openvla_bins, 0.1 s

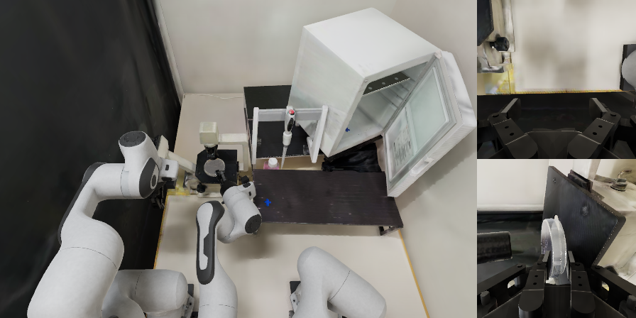R -84 72 1117, -41 -44 80, 20 81 55, 20. L -276 135 957, 2 58 81, -1 82 -58, 85. Camera 1177, -3 -55 -83

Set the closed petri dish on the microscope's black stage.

128 128 128 127 128 128 30 128 128 128 128 128 128 255
